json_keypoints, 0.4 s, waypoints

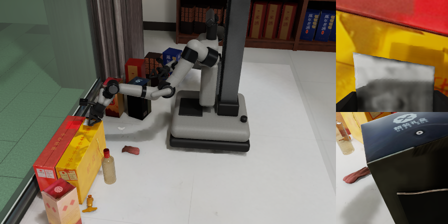R 396 -247 256, 58 80 -14, 76 -59 -26, 90. L 663 382 309, 56 15 -82, 22 -97 -2, 53. Base. Camera 87 1803 1379, 9 -82 -56, -99 -10 0
{"right": {"points": [326.4, -343.0, 273.3, 353.9, -214.0, 270.5, 437.6, -279.1, 242.4]}, "left": {"points": [595.7, 364.8, 406.9, 671.1, 346.6, 308.3, 654.7, 418.1, 309.9]}, "base": [0.0, 0.0, 0.000]}

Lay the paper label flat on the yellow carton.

{"right": {"points": [330.7, -339.0, 283.0, 357.6, -209.9, 286.3, 443.4, -273.8, 261.8]}, "left": {"points": [603.0, 365.0, 375.2, 678.9, 352.0, 277.0, 659.2, 417.5, 277.0]}, "base": [-0.1, 0.1, 0.000]}
